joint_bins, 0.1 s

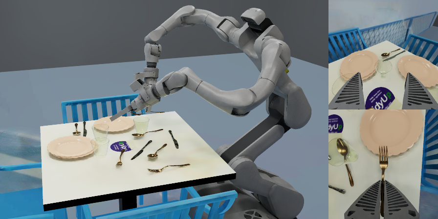R joints 88 -70 -159 -103 132 -51 -19, 445 -332 72, 14 18 -97, 6 -98 -18, 6. L joints 3 29 45 -102 -62 57 12, 670 -84 162, 60 -56 -57, -68 -73 1, 120. Camera 1053 1629 822, -32 -88 -34, -94 34 0

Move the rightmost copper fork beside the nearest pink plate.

118 135 139 133 81 125 173 0 128 128 128 128 128 128 128 255
